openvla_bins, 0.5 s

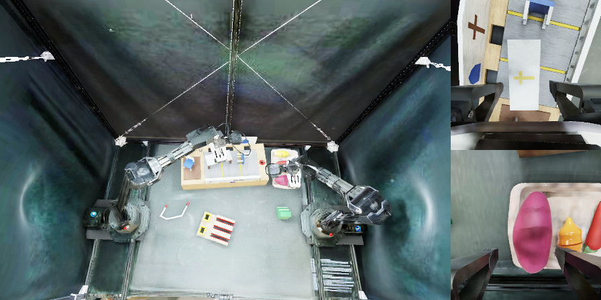R 322 146 1237, -1 44 90, 3 -90 44, 64. L -35 24 1168, 9 41 91, 28 87 -41, 64. Camera 1249, 3 -43 -90

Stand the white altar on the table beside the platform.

129 128 128 128 128 128 254 128 131 134 128 127 128 255
